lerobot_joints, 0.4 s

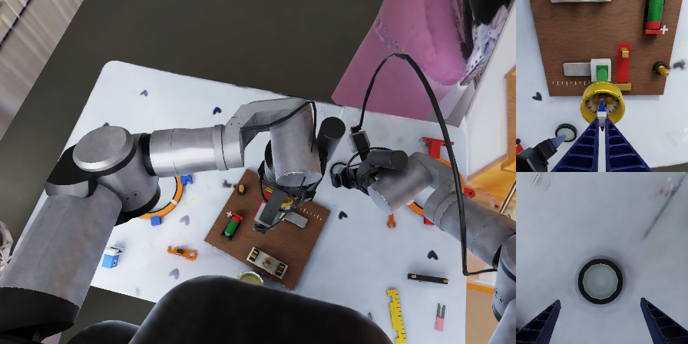R joints -77 -49 96 -71 -79 27 -68, 525 -176 67, 44 24 -86, 48 -88 0, 80. L joints -81 25 -60 -82 70 93 -147, 386 -16 194, 0 0 -100, 26 97 1, 8. Camera 140 -12 915, 36 8 -93, 23 -97 0
{"right_j1.pos": -76.8, "right_j2.pos": -48.8, "right_j3.pos": 95.8, "right_j4.pos": -71.0, "right_j5.pos": -78.9, "right_j6.pos": 27.5, "right_j7.pos": -68.0, "right_grip.pos": 77, "left_j1.pos": -80.8, "left_j2.pos": 24.5, "left_j3.pos": -60.2, "left_j4.pos": -81.9, "left_j5.pos": 70.5, "left_j6.pos": 93.0, "left_j7.pos": -147.4, "left_grip.pos": 8}

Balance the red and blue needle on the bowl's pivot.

{"right_j1.pos": -76.8, "right_j2.pos": -48.9, "right_j3.pos": 95.9, "right_j4.pos": -71.3, "right_j5.pos": -78.7, "right_j6.pos": 27.5, "right_j7.pos": -67.8, "right_grip.pos": 77, "left_j1.pos": -80.2, "left_j2.pos": 24.6, "left_j3.pos": -60.5, "left_j4.pos": -81.7, "left_j5.pos": 70.2, "left_j6.pos": 92.1, "left_j7.pos": -146.6, "left_grip.pos": 0}
